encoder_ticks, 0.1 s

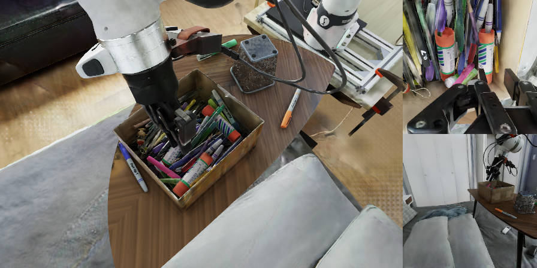R joints -10 33 13 -70 21 106 -7, 743 95 138, 6 44 -89, -6 90 44, 29. Camera 848 274 581, -30 -34 -89, -74 67 -1
1934,2424,2191,1255,2284,3257,1973,29

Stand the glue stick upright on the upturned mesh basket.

1949,2455,2194,1258,2270,3264,1957,28
